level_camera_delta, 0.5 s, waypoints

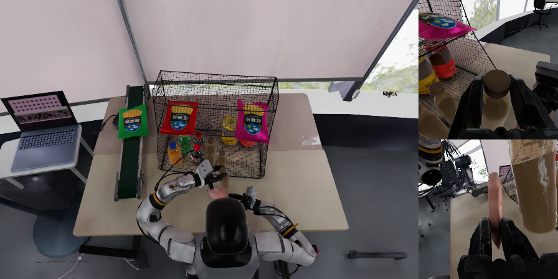R 63 996 374, -95 3 30, 30 25 92, 10. L 46 880 437, 89 20 42, 43 0 -90, 26. Camera 1129, -1 83 55, 100 1 0

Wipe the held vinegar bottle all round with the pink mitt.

R506448495489470504490 L488497478500542498474
